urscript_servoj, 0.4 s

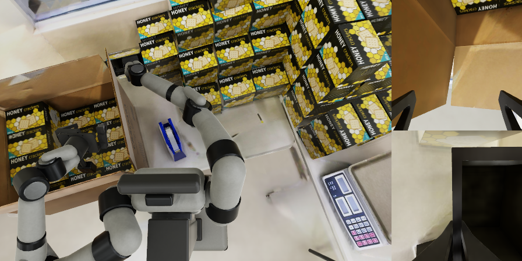R joints -55 -21 -62 -48 -19 35 -47, 551 221 119, 34 30 -89, 89 22 41, 7. L joints -156 130 -106 -139 -46 -70 -44, 197 251 406, 78 -2 -63, 0 100 -3, 89. Camera -63 -99 1176, 30 3 -95, -1 -100 -3
servoj([-0.9579, -0.3629, -1.0823, -0.8432, -0.3364, 0.6057, -0.8131]) # right
rq_move(235) # right
servoj([-2.7148, 2.2696, -1.8508, -2.4312, -0.8088, -1.2182, -0.7690]) # left
rq_move(2) # left

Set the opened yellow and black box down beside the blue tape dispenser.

servoj([-0.9830, -0.3456, -1.0834, -0.8812, -0.3196, 0.6267, -0.8088]) # right
rq_move(250) # right
